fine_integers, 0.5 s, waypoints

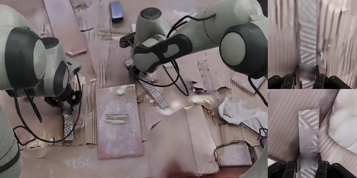R 613 -18 44, 10 7 -99, 50 -87 -1, 38. L 464 278 37, -1 -1 -100, 8 -100 0, 35. Camera -190 50 1018, 60 -3 -80, -5 -100 0
61321,-1839,4389,-29941,-7940,-1782,3778,46400,27751,3692,31340,1244,-116,3542

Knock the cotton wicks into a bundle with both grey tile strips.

61306,-1827,4683,-29936,-7939,-1816,5933,46350,27759,4023,31330,1324,-105,5777
